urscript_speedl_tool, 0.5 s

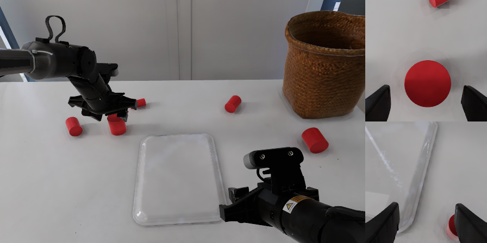R 112 395 268, -27 63 73, 96 11 26, 54. L -195 410 517, 6 92 39, 99 -1 -12, 69. Camera 472, -2 64 77, 100 2 0

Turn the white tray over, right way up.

speedl(in_tool([0.051, -0.063, 0.081, 0.17, -0.45, 0.09]), a=5) # right
rq_move(66) # right
speedl(in_tool([-0.085, 0.092, -0.045, -0.16, -0.27, -0.16]), a=5) # left
rq_move(48) # left
